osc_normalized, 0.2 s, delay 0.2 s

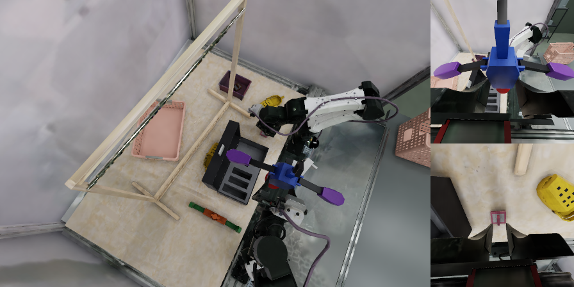R 155 -240 41, 34 -1 -94, -2 -100 0, 33. L 84 65 418, 7 -99 -8, -100 -7 1, 62. Camera 206 209 1007, 14 -27 -95, -89 -46 0

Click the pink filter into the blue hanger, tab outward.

[0.005, 0.000, -0.016, 0.000, 0.000, 0.000, 0.23, 0.000, 0.000, 0.000, 0.000, 0.000, 0.000, 0.51]
